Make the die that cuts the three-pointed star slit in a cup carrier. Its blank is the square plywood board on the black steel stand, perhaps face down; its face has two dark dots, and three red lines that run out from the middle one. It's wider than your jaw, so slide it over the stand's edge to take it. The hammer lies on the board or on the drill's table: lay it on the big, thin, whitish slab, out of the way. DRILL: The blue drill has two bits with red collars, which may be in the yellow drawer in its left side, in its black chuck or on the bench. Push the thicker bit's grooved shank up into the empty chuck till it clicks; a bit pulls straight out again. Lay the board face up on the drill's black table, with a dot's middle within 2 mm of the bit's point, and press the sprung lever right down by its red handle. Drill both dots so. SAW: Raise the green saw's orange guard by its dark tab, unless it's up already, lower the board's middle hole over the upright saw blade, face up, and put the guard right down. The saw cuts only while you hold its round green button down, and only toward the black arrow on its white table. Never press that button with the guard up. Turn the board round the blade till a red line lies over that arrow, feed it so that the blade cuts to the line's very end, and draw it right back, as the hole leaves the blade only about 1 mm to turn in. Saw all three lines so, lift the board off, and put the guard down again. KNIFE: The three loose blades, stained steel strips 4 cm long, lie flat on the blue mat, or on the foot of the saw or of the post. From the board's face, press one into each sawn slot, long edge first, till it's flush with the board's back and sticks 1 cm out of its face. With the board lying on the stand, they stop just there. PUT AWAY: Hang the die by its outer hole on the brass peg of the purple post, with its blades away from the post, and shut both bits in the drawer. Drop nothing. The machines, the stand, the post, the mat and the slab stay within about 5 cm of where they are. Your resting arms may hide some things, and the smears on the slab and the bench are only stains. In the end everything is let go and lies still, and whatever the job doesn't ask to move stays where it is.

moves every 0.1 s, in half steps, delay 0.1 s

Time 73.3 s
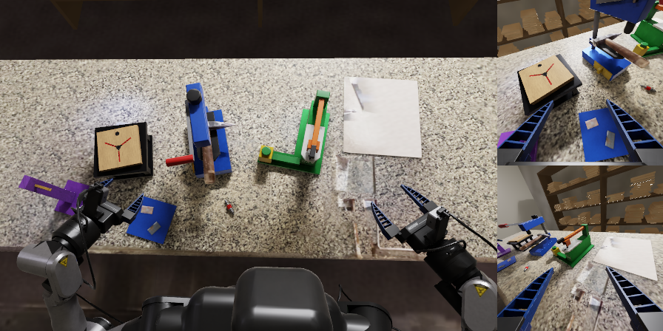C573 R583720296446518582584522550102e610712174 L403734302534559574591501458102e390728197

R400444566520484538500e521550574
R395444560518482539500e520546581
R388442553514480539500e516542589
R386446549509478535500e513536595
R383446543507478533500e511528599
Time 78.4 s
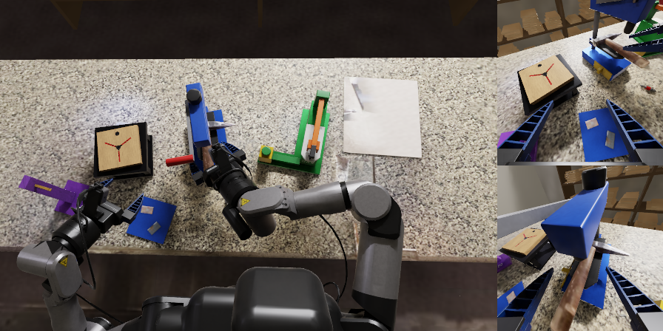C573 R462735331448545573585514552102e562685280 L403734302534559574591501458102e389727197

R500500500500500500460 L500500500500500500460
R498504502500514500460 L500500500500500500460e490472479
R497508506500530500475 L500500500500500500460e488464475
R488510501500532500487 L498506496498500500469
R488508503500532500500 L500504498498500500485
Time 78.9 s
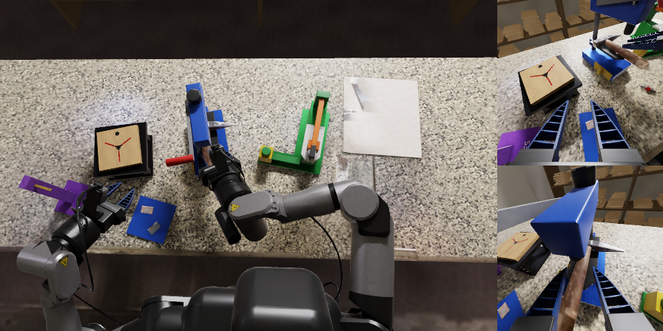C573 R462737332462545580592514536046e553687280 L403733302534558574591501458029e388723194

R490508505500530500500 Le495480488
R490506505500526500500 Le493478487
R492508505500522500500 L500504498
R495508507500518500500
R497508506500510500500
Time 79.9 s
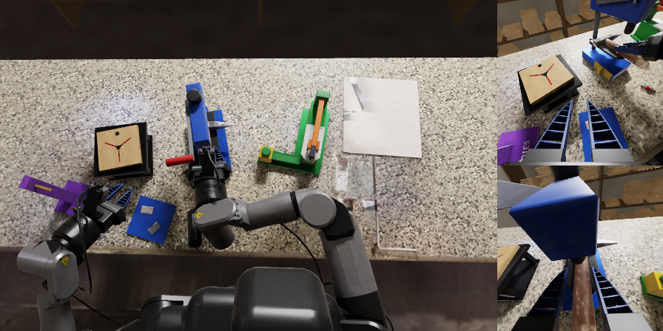C573 R460740335483545587598514512045e535691277 L403734302534559574591501458026e387719192

R500510504e496492498
R501504506
R501504506
hold
R500504502
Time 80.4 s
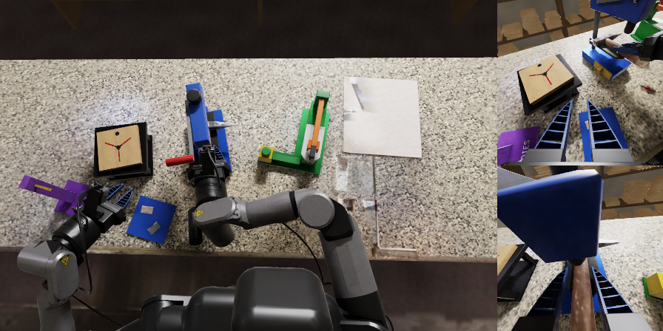C573 R460742336483545587598514512045e535690277 L403734302534559574591501458026e387719192

R500506502
R500508504
R500510504
R500510504
R500508504
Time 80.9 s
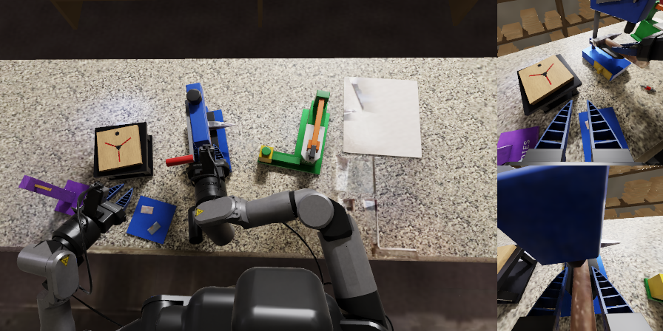C573 R460743337483545587598514512045e535691277 L403734302534559574591501458026e387719192

R502506504
R502506502
R502504500
Re498492500
hold
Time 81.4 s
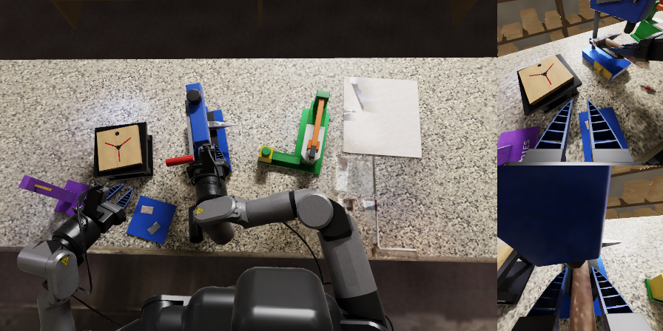C573 R460744338483545587598514512045e535691277 L403734302534559574591501458026e387719192

hold
hold
R502502500498500500460
R502502500498500500460
R500500500500500500469
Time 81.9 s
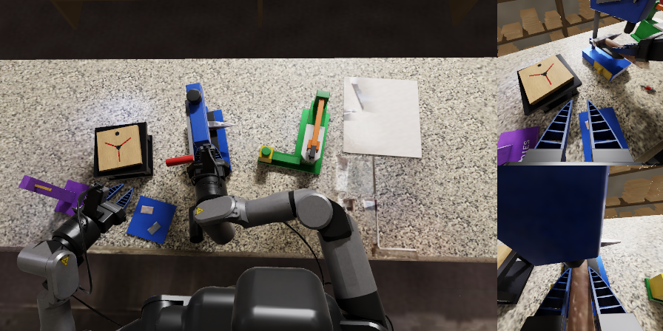C573 R460744338483546587598514512031e535690277 L403734302534559574591501458026e387719192

R500500500500500500470
R500500500500500500470
hold
R502494500
R504488498
R506486497
R504484500
R504484500
R504484500
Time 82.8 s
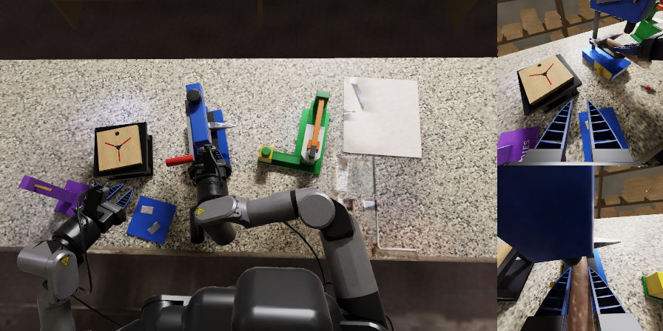C573 R461743337483547587598513512031e536689277 L403734302534559574591501458026e387719192

R508486497502496502490
R510486497
R512488497502496502490
R510492497
R510494499
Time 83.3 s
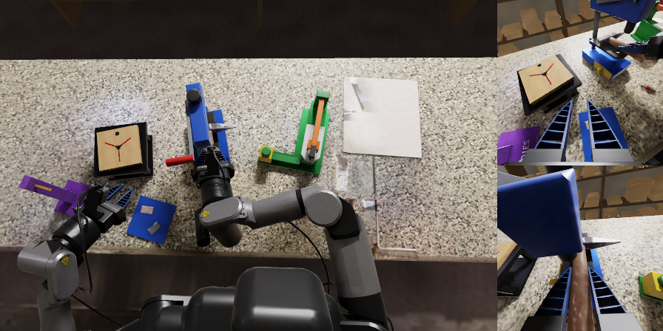C573 R463742335480547586598514515031e539688278 L403734302534559574591501458026e387719192

R510492499502498500490
R510492499
R508492499502498502490
R506492499
R506494501502498500490
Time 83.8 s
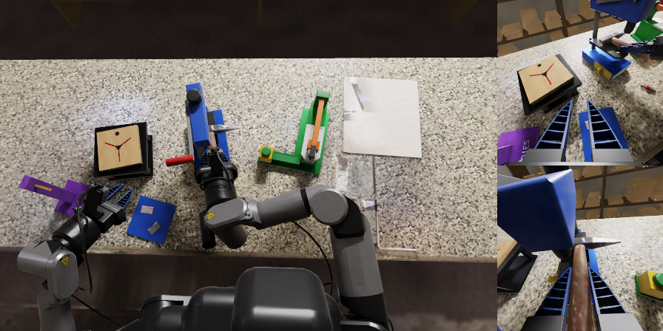C573 R465742334479547586598514517031e542687279 L403734302534559574591501458026e387719192

R504492502
R504492502502498502490
R506492499
R508492499502498500490e510488501
R506492499e508486501
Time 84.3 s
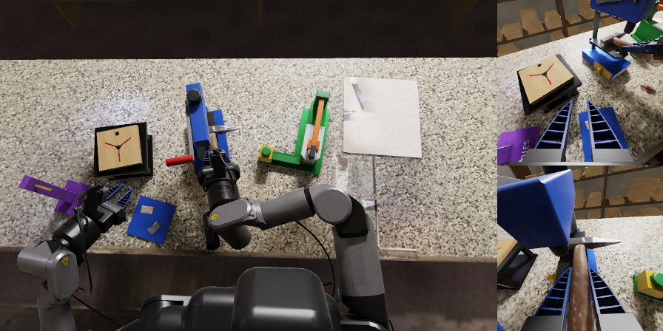C573 R466743333477547585597514518031e544687279 L403734302534559574591501458026e387719192

R504488502504498502490
R504490502
R506490501502498502490
R504492502
R502492502
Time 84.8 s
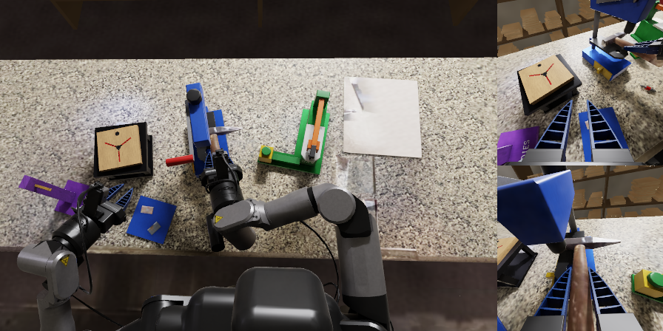C573 R468742332476546585597514520031e546685280 L403734302534559574591501458026e387719192

R500492502
R500492504
R501492506
R500492504
R500492504
R500492504
R500492504
R500492504
R500494504
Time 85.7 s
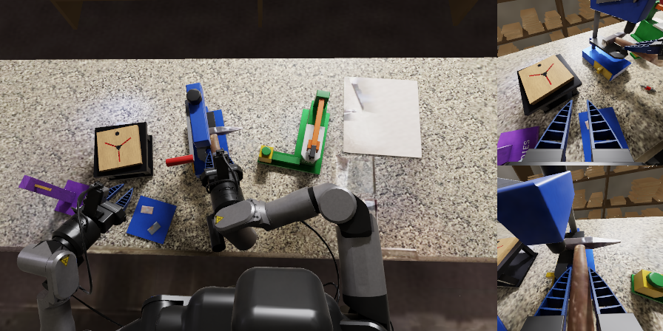C573 R468742332476546585597514520031e547685280 L403734302534559574591501458026e387719192

R500496502
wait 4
R530486537502510502490e514496503
R616456626507538509490e551488505
R743416718514574519490e595480503
R689438655509556513490e570486501
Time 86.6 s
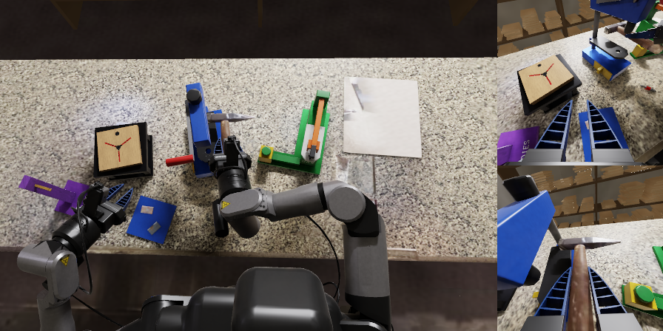C573 R490733355495541591598521496031e555683280 L403734302534559574591501458026e387719192

R744430642511562515490e580486495
R820414639516574523490e599482485
R779422609515566513490e579484487
R724444552511548511490e559488485
R651464528509530511490e543492486
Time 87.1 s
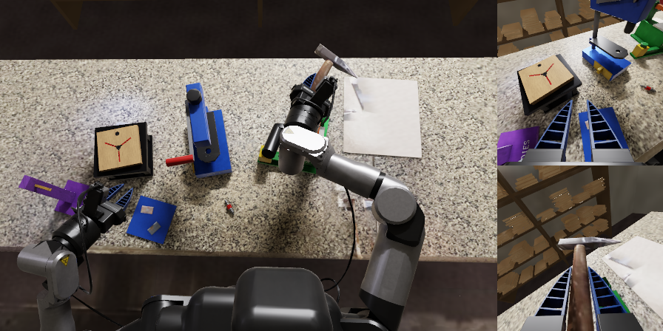C573 R548717382534534588582535455031e574680278 L403734302534559574591501458026e387719192

R634466518508528503490e533494489
R526494504
R484504501
R494502501
R496500500
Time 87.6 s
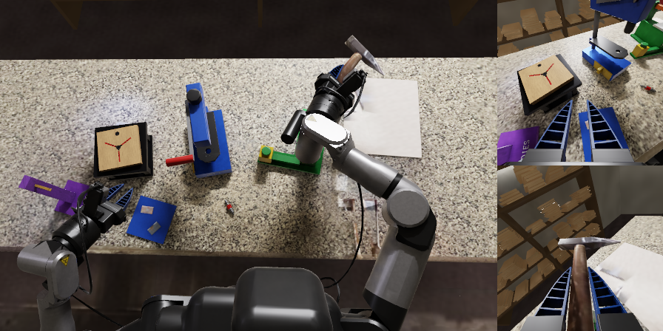C573 R566713384545531584575538446031e579680276 L403734302534559574591501458026e387719192

R496500500
R496500500
R496500500
R496500500
R496500500
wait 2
R520526504496500498490e510508499
R579594507487498493490e535532491
R654674494474500484490e566556478
R706722465466502479490e581568466
R691710442466500483490e575560461
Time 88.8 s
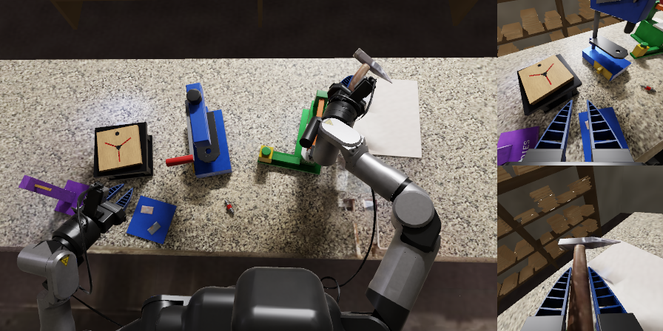C573 R582735384543538582579527445031e586685274 L403734302534559574591501458026e387719192

R636646445475500488490e551538469
R565562470487500493490e523516486
R518510494
R504498500
R504498500
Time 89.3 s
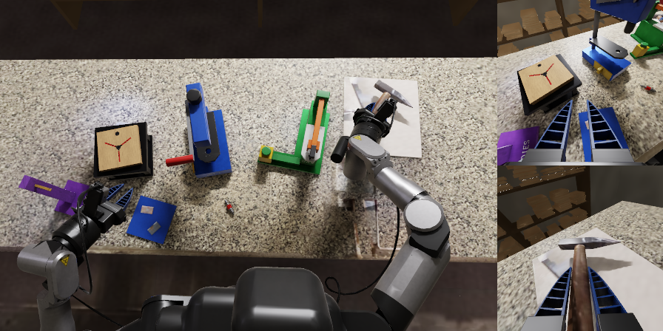C573 R604759376545546576581513443031e595693269 L403734302534559574591501458026e387719192

R506498499
R506498499
R506498499
R506498499
R506498499
R504498500
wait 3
R502508498
R502514498502500500490
R500518496
R498520496
R498518498
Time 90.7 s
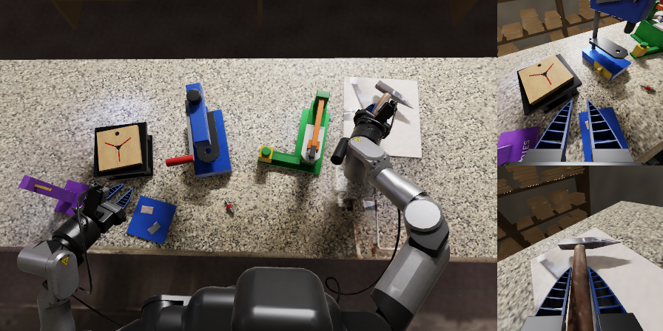C573 R604761376546545577581514443031e595694269 L403734302534559574591501458026e387719192

R498516496500498500490
R498514496
R498516496
R500514496
R498514496502498500490
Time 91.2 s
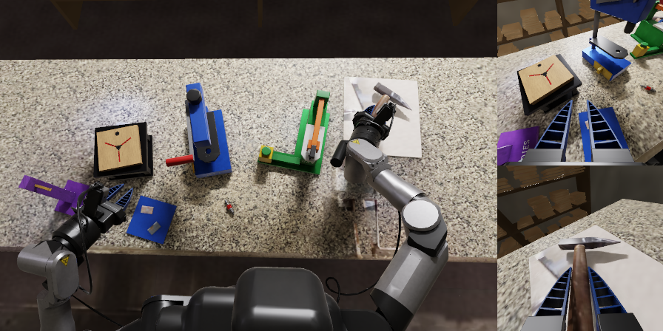C573 R604763376545545577581515444031e595696269 L403734302534559574591501458026e387719192

R498512498
R498516496
R498512496
R498512496
R498512498
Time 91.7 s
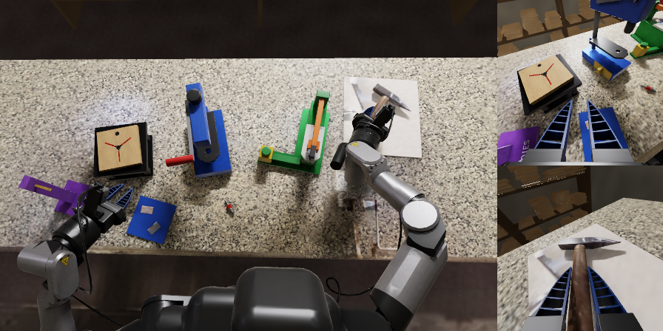C573 R604765376545544578582515445031e595697269 L403734302534559574591501458026e387719192

R498514498
R500512496
R500512496500498498490
R498512496
R498512496
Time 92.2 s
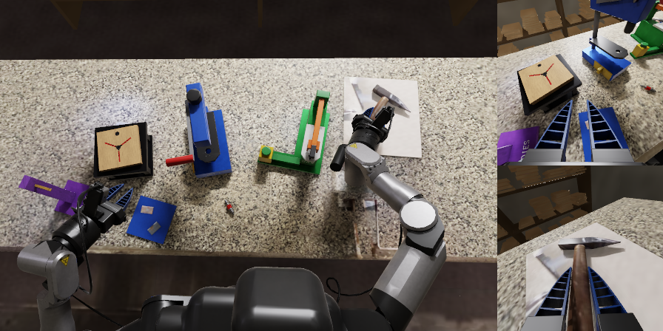C573 R604766376545543579582515445031e595698269 L403734302534559574591501458026e387719192

R498512496
R498508498
R498508496
R498508496
R498508496
R498508496
R498508496
R496508496
R496508496
R498508498
R498508498
R498508496
R498508496
R498508496498500500514
R498506496498500500514
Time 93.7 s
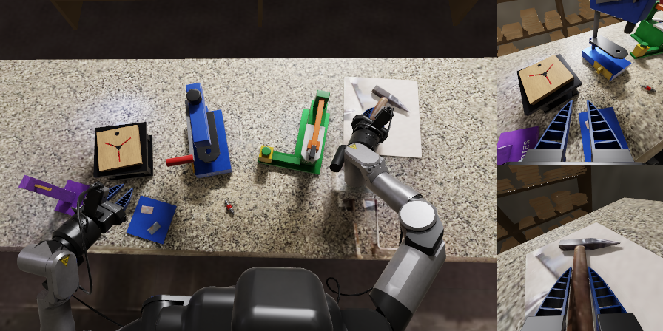C573 R604767376545543579582515445032e595698269 L403734302534559574591501458026e387719192

R498506496498500500512
R496508498
R495496494
R493486493
R493478493
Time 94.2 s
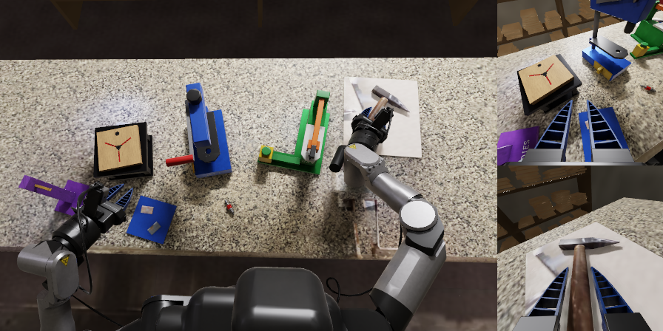C573 R604766375545543578582514445043e595698268 L403734302534559574591501458026e387719192

R493476493
R493476493
R493476493
R493476491
R493476491
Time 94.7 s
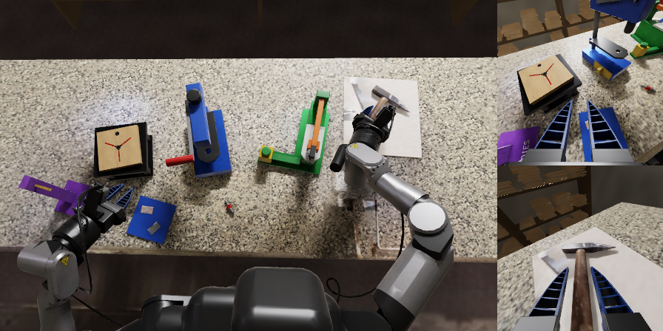C573 R603760373545543578582514445043e598693267 L403734302534559574591501458026e387719192

R494486497
R496496498
R498504498
R498504498
R498504498
R498504498
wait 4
R486492499500498504500e500494500
R445468495501498510500e498480502
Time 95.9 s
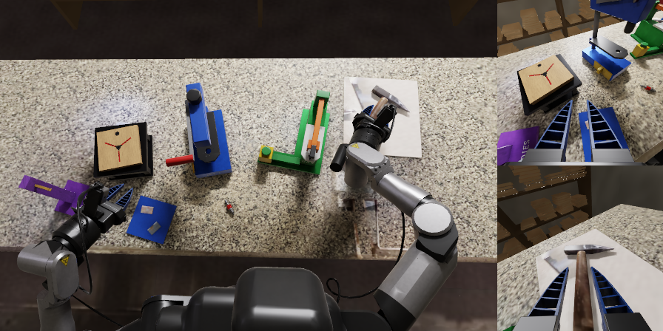C573 R602757372544544578582514445043e599690267 L403734302534559574591501458026e387719192

R396430488499496516500e492458505
R349400476496488520500e488440505
R329380454494482519500e488430501
R326374426491476513500e487426495
R341380406490472505500e489428491
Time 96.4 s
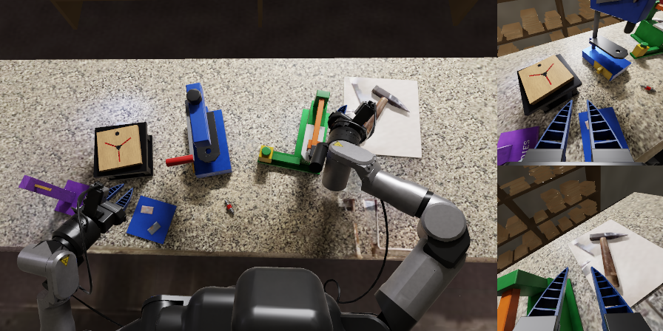C573 R571739363532554578584523450043e597679267 L403734302534559574591501458026e387719192

R374394401492472497500e489436489
R412420414495476492500e493450487
R451450444499484494500e497468490
R482478478500494498500e499486494
R500492496
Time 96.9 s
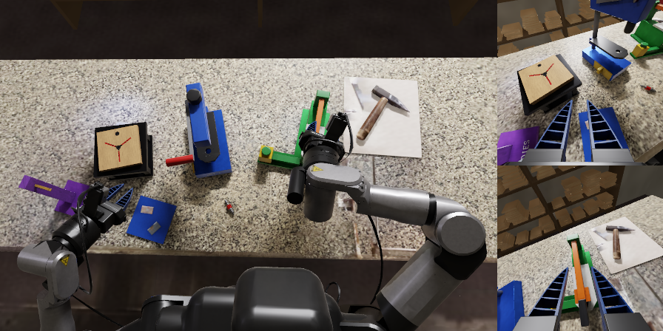C573 R547720343518559578592518465043e595667265 L403734302534559574591501458026e387719192

R502496502
R502496502
R502496502
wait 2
R488508475495494494500e496498502
R460530417488482483500e485492507
R446544374481474474500e475488512
R460538391486476477500e477490510
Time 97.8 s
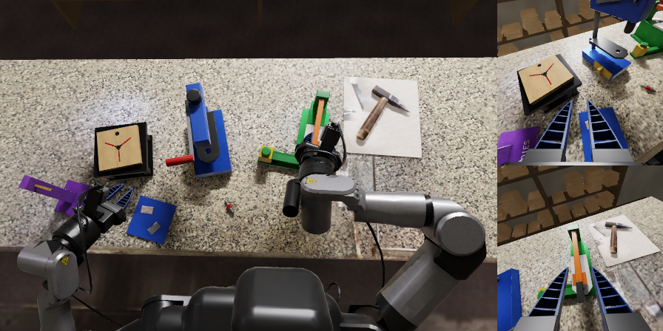C573 R542725328518563575596505472043e593665265 L403734302534559574591501458026e387719192

R483514449495486488500e490496503
R497504486
hold
hold
hold
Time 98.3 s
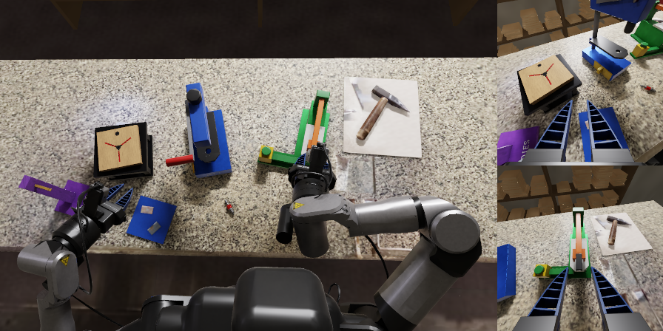C573 R540727322517564575598500478043e591665266 L403734302534559574591501458026e387719192

R499514514e500508504
R504536540e501524508
R512546543e503528510
R512530521e502516504
R505510506
hold
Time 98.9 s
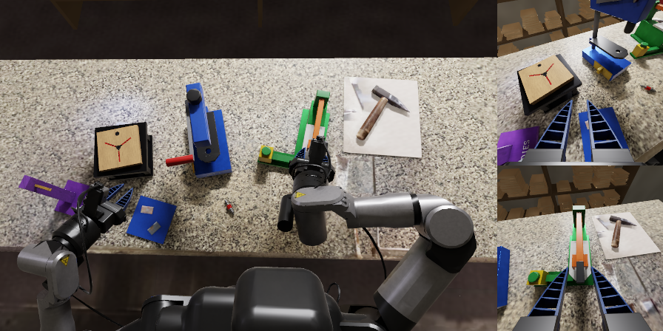C573 R541732329517564575598500478043e591668268 L403734302534559574591501458026e387719192

hold
hold
R500502500500500500460
R500502500500500500460
R500502500500500500470
R498502500500500502487
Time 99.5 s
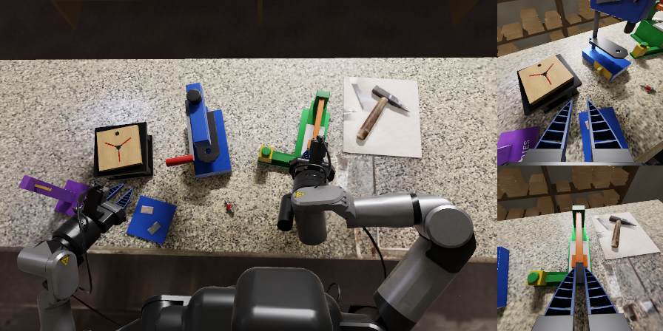C573 R541733329517564575598499478014e591668268 L403734302534559574591501458026e387719192

R498502500500500502487
R498502500500500500487
R498490500496500500490
R498478502e501476490
R498468504496500502490e503470486
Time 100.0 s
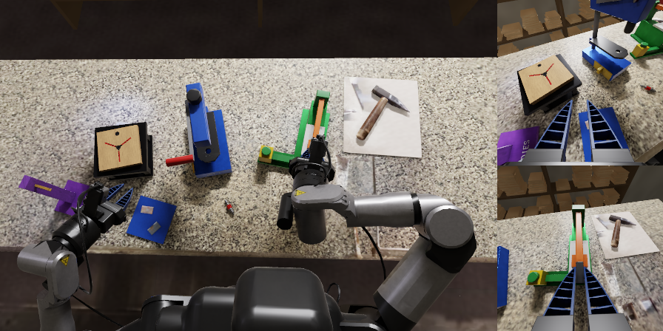C573 R541732329517566573598499478014e591667267 L403734302534559574591501458026e387719192

R500462504496500502490
R500466504
R501466506498500502490
R501466508
R501462510498500502490
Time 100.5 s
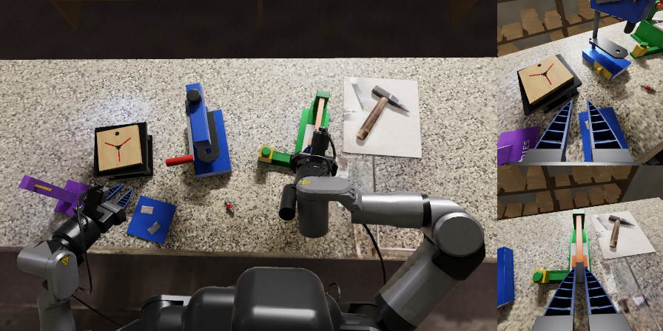C573 R541726329516569570598499478014e592663265 L403734302534559574591501458026e387719192

R501460512498500502490
R501462512498502502490
R501462514
R501462516500500502490
R502460518498500502490
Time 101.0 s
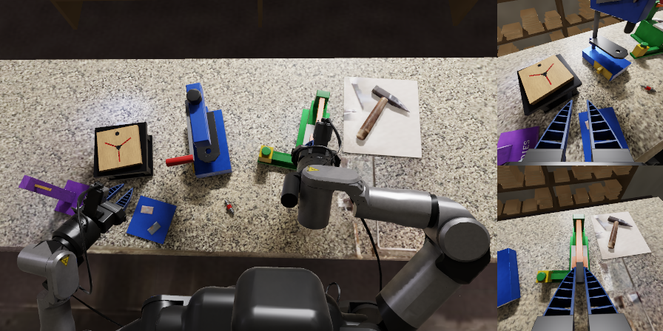C573 R542720330516573567598499478014e592660264 L403734302534559574591501458026e387719192

R504458518
R504462518500502502490e500502502
R504464518e498504504
R502468518498500502490
R504468520496500502490
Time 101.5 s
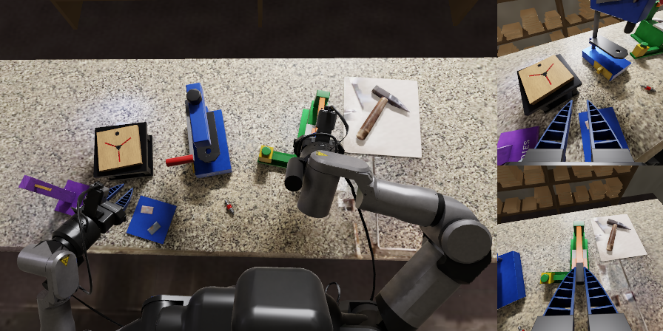C573 R542713333515575564598499478014e591660264 L403734302534559574591501458026e387719192

R504466522
R504468522500502502490
R501480514
R501488508
R501492506
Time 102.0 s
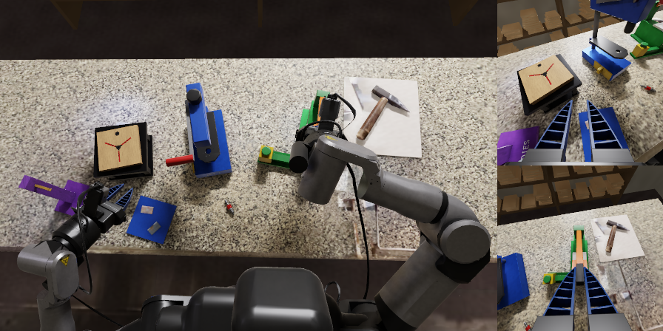C573 R543708336514577562598499478014e590658264 L403734302534559574591501458026e387719192

R501492506
R501492506
R501492506
R500492504
R500494504
R500494504
R500492504
R500492504
R500494504
R500494504
R500492504502500500519
R500492504502500500519
R498494504502500500515
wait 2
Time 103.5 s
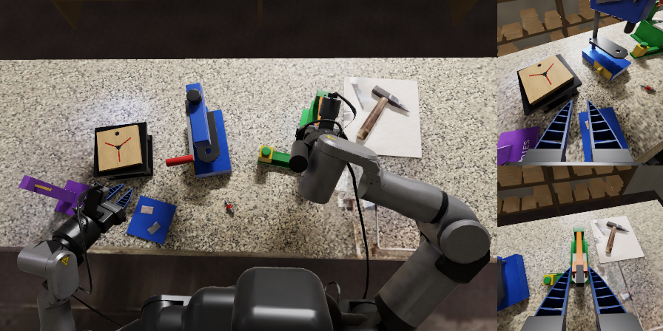C573 R543708337515577562598499478031e590658264 L403734302534559574591501458026e387719192

hold
hold
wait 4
R497484488e501492494
R493456465e501478486
R490448459e501476484
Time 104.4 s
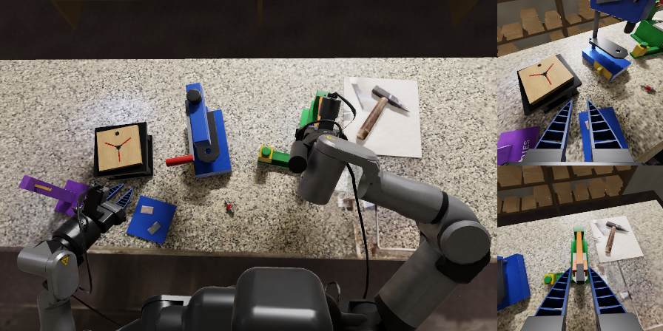C573 R542704334515577562597499478031e589657263 L403734302534559574591501458026e387719192

R494468478e503486490
R499492494
hold
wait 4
L500498500500502502500e498496500
L500496500499506510500e490480503
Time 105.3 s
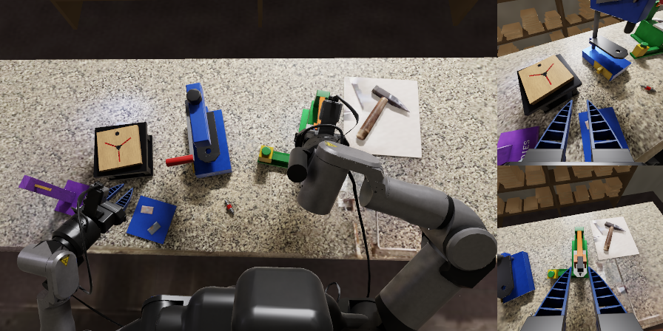C573 R541700331514576563598500478031e589655262 L403734302534559574590501457026e386718192

L498492500496512522500e483460508
L502490502495520531500e475440514
L508490503494528539500e472422523
L515494507490532543500e473408533
L525498510488538547500e476400546
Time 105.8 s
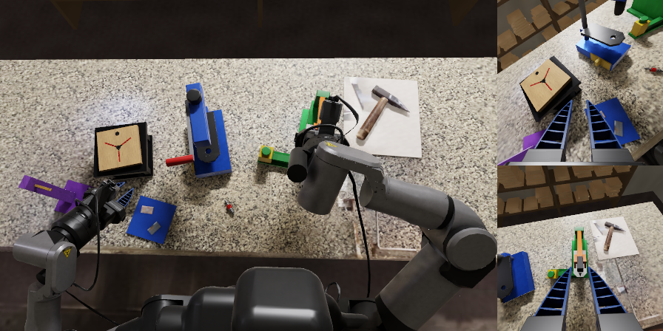C573 R541700331514576563598500478031e589655262 L405732303529571564576523440026e381702198

L537504509487544549500e483396558
L549512508484550548500e493396571
L561522506482556546500e504400584
L569532504480558542500e515410593
L574542497479558538500e523422598
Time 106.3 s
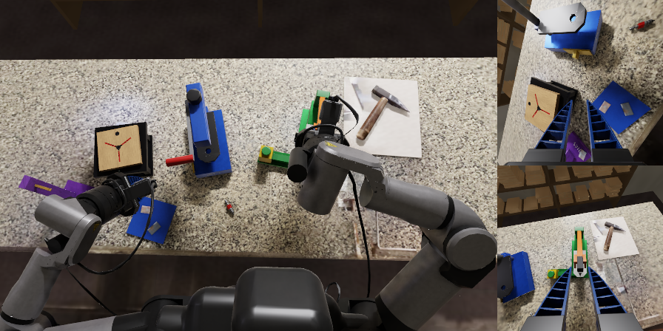C573 R541700331514576563598500478031e589655262 L416735305520588544532536413026e380680213

L577548491479558534500e531436600
L579554483479556528500e537452597
L574556477480552522500e538468589
L564550476482546518500e539478577
L556544475483538514500e534488565
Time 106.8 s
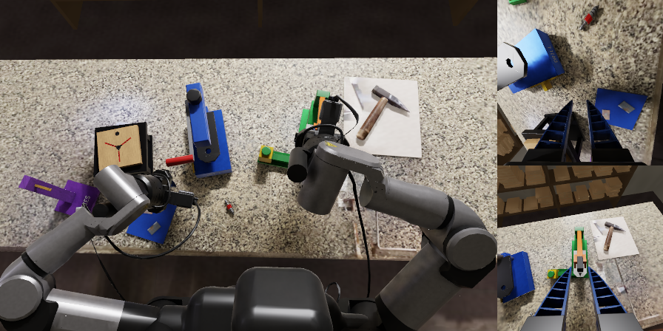C573 R541700331514576563598500478031e589655262 L435747302511597520478522405026e387666237

L540534478489528509500e527494548
L523520486492516505500e514496525
L509508493496506500500e507498509
hold
hold
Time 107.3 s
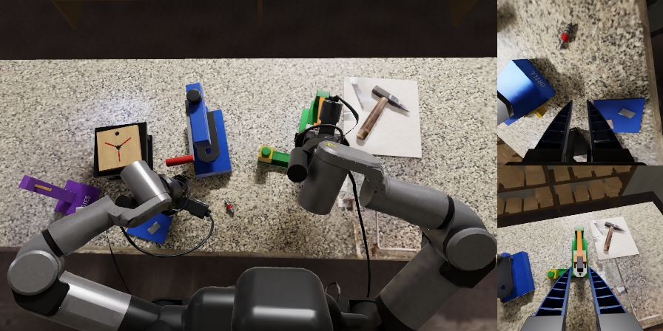C573 R541700331514576563598500478031e589655262 L442753298509599510460513409026e393664246

hold
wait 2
L508500503500506502500e507498507
L533504505498518504500e523492530
L563510504497534506500e547486556
L588514500495546509500e569482572
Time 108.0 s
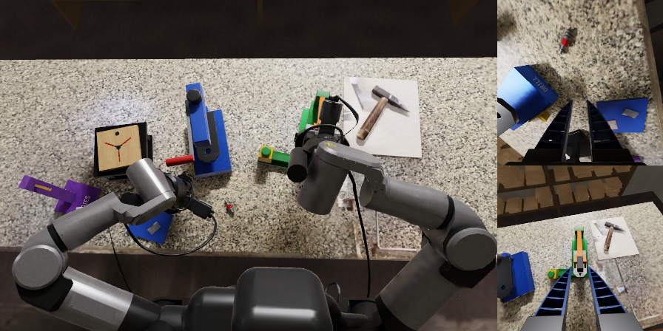C573 R541700331514576563598500478031e589655262 L449754299508599508449511415026e399663252

L602518495495552511500e588484578
L605522486495554511500e595488576
L596526479493552511500e594494564
L578522477495542509500e581498547
L551514483496524504500e551500527
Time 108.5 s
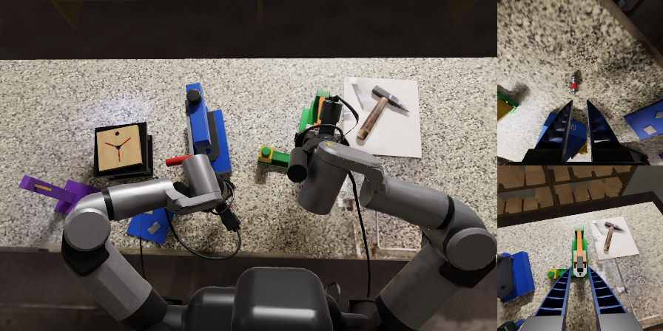C573 R541700331514576563598500478031e589655262 L471759295501600501418502442026e416660267

L521506492498510502500e521500510
L504502500
hold
hold
hold
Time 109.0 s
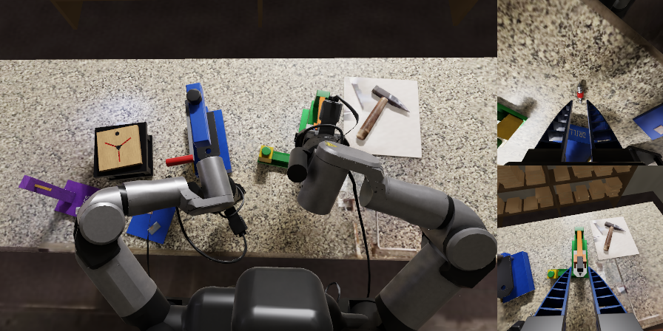C573 R541700331514576563598500478031e589655262 L475760294500600500414500449026e422660270

L500508500500498500500
L498516500
L496518498500496500500
L496516498
L498516498498498500500
L500516496
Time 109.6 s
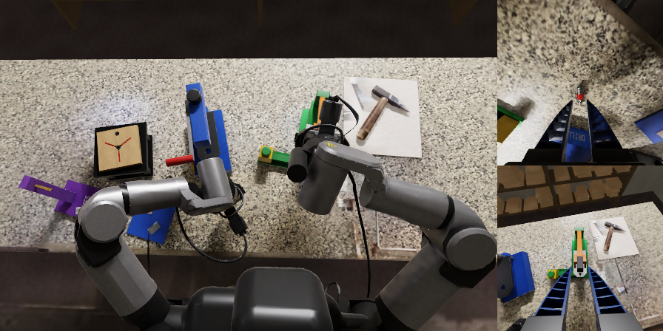C573 R541700331514576563598500478031e589655262 L475763294500600500415500447026e422661271

L500514498500496500500
L500512498
L498512496
L498512496
L500510496
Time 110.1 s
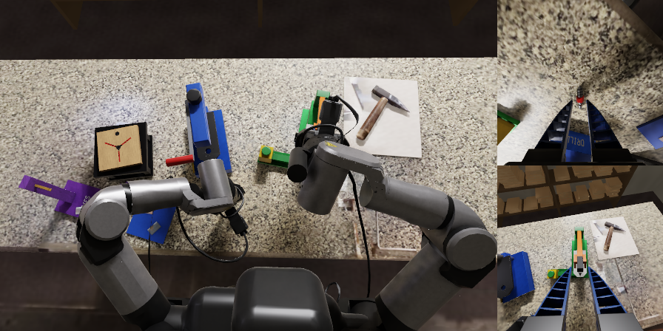C573 R541700331514576563598500478031e589655262 L475766295500600501416501445026e422663271

L500510496
L500510498
L500512498e495516507
L500510498e495516507
L500510496
